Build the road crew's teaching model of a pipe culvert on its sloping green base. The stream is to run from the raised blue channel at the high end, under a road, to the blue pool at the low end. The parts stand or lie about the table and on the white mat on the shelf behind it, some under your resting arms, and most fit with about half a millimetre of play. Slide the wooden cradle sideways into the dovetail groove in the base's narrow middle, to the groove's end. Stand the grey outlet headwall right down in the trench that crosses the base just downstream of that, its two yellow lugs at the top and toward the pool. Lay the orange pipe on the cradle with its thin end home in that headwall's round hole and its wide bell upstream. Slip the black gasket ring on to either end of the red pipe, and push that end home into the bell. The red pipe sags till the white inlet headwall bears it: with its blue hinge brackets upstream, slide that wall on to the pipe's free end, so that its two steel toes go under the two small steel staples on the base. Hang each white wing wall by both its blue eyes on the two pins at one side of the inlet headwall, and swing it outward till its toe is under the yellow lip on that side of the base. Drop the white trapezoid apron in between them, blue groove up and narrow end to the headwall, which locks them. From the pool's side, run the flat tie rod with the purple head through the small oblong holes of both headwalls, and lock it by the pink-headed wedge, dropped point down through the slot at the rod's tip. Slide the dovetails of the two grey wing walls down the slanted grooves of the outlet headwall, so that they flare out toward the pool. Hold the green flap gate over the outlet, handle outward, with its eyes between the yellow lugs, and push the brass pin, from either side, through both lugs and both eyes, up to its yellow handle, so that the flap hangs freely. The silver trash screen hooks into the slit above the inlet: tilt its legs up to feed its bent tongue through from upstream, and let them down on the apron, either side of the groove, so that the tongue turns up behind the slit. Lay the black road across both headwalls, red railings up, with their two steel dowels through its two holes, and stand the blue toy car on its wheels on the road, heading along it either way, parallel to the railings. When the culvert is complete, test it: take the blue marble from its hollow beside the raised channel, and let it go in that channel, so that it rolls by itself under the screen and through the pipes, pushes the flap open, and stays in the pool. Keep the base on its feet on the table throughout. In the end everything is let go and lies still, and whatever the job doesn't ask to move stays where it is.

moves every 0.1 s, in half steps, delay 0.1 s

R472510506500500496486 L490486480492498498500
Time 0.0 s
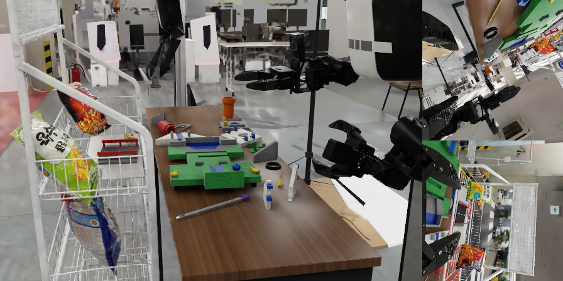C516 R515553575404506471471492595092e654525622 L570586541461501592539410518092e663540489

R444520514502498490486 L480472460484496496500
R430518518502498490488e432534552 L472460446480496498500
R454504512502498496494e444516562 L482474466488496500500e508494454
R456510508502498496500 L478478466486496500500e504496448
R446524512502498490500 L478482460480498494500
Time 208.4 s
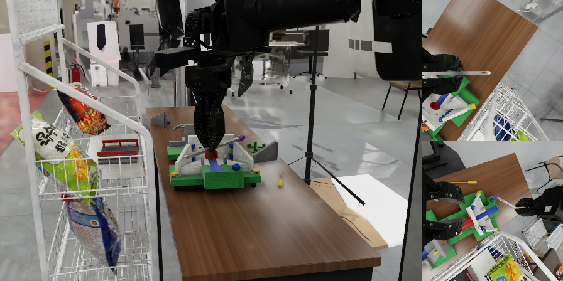C516 R513554532483586452405500533031e539476638 L498572482502600501425500566008e572492439

L508480548500482502493
L506482540500484502493
L506482538500478500493
L508480550500482500493
L502486528500488500493
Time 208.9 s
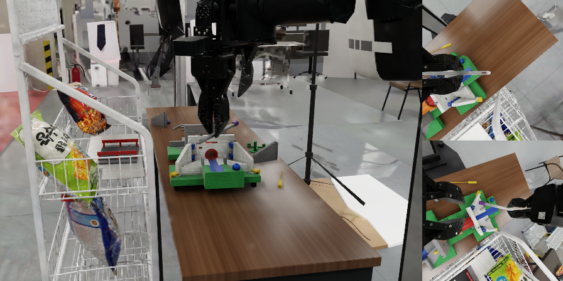C516 R513554532483586452405500533031e539476638 L501568494501600501412501548009e570493442

L500488522500490502493
L502488520500488502493
L504488526500492500493
L502490520500492500493
L500488516500492502493
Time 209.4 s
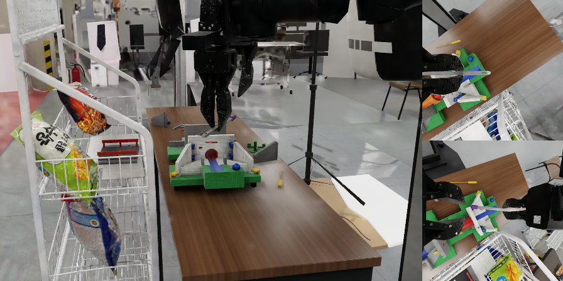C516 R513554532483586452405500533031e539476638 L502566499502600500408501539009e568494445

L500488516500492502493
L500488516500492500493e488486510
L500490516500494500493e488484510
L496490508
L498494504
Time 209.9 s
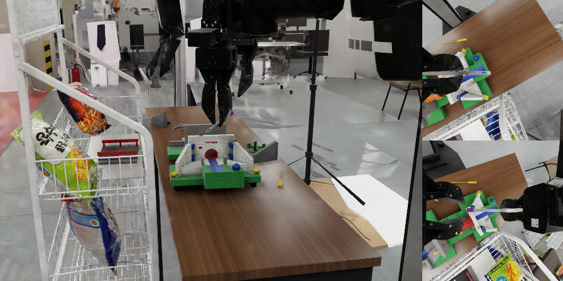C516 R513554532483586452405500533031e539476638 L502565503502600500406501533009e566493447

L498494500
L498494500
L496494500
L496496500
hold
hold
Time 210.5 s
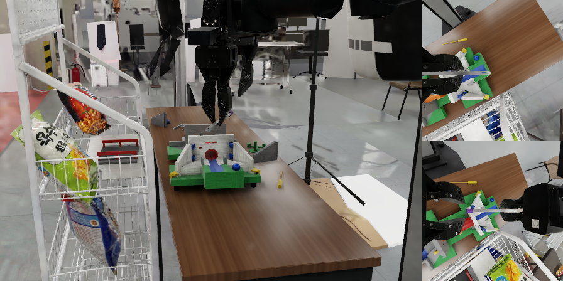C516 R513554532483586452405500533031e538476638 L502564503501600500406501533009e565492448

hold
R498514492
R496528486
R498526492
R498524496502502500500
R494524492
R498526492
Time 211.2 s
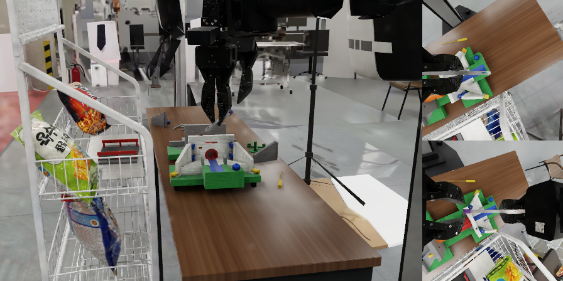C516 R512559529483586452405499533031e537478636 L502564503501600500406501533009e565492448

R498516498
R498512498
R496514496
R496516496
R496516496
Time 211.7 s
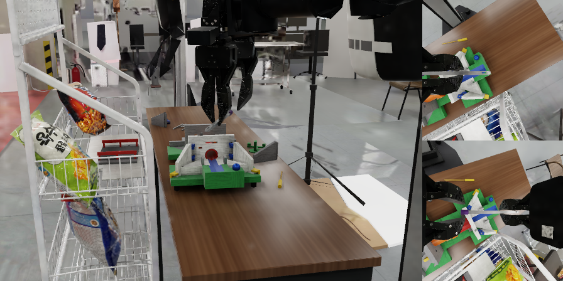C516 R512562528483586452405499533031e536480634 L502564503501600500406501533009e565492448

R496516496
R498514498
R498508500502500500469
R500504500502500500469
R498502502500500500478
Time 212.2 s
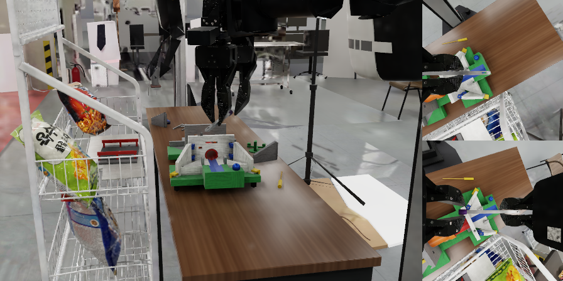C516 R511565527483586453406499533017e536481632 L502564503501600500406501533009e565492448

R500502502500500498490
R500502502500502498490
R500502502500502500490
hold
hold
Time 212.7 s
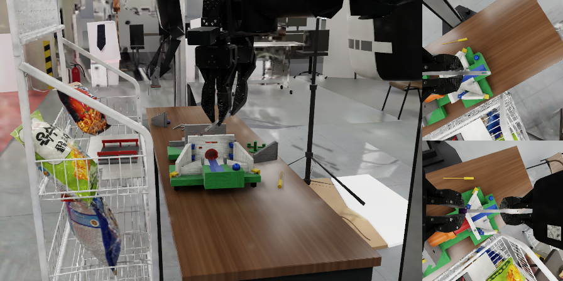C516 R511565527482586453406499533012e536481632 L502564503501600500406501533009e565492448

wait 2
L500500500500500500514
L500500500500500500514
L500500500500500500512
L500500500500500500505
hold
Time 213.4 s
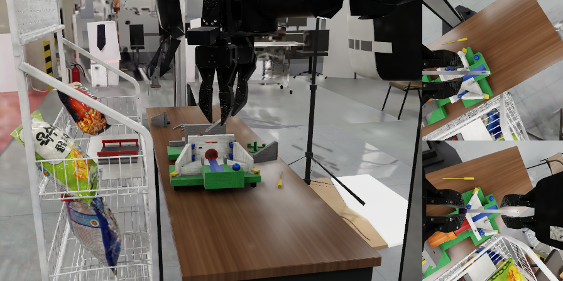C516 R511565527483587453406499533012e536481633 L502564503501600500406501533021e565491448

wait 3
L500454500
L500410500
L494426502
L496472500
L504502500
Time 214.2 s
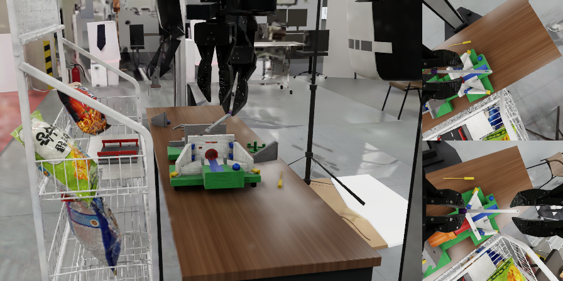C516 R511565527482587453406499533012e536481633 L501552503500600501406500533021e565486446

L504504500
L504504500
L504504500
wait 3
R492488526500496500490 L514502494506510506500
R482476552500490500490 L528504488512520512500
R480478548500494500490 L528502488510518510500
R482492548498494500490 L526502492508516510500
